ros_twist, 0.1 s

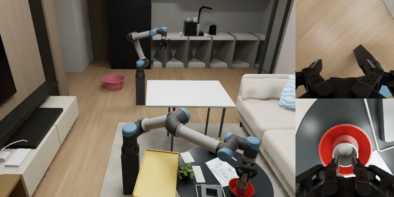R 761 -1264 -472, 0 0 -100, -94 34 0, 26. L 331 857 -190, -3 3 -100, -66 -75 0, 85. Camera 172 -2320 619, -2 89 -45, 100 2 0

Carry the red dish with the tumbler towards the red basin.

right_twist: {linear: {x: -0.001, y: 0.001, z: -0.004}, angular: {x: 0.00, y: 0.00, z: 0.00}}
right_gripper: {position: 0.026}
left_twist: {linear: {x: 0.000, y: 0.000, z: 0.000}, angular: {x: 0.00, y: 0.00, z: 0.00}}
left_gripper: {position: 0.085}
